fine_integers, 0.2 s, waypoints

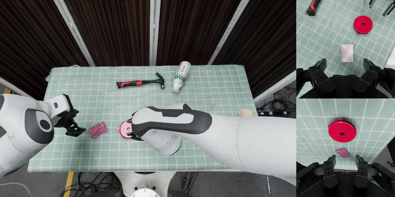R 386 64 128, 2 66 -75, -100 -4 -7, 47. L 395 279 181, 17 -30 -94, -86 -51 0, 85. Camera 192 -24 895, 41 1 -91, 3 -100 0
38643,6449,12800,-18379,17253,6305,4681,39498,27889,18123,25503,-14488,4453,8496

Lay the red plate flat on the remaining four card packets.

38023,5666,12516,-18417,17666,6324,4694,39469,27864,18215,25544,-14562,4417,8467
